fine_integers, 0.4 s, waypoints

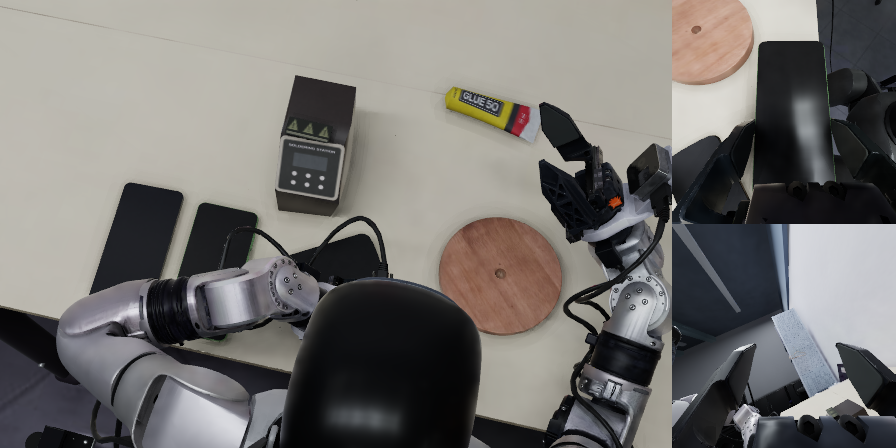R 320 -95 276, 26 68 69, 92 5 -40, 81. L 158 20 29, -4 -66 -75, -100 0 5, 76. Camera -68 12 955, 36 9 -93, 23 -97 0
31986,-9456,27588,-8324,-2686,-12739,8136,15805,1954,2913,18085,-17662,6283,7583

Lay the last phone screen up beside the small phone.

31999,-9491,27542,-8386,-2724,-12755,8260,16279,2045,2441,18202,-17650,6448,3533
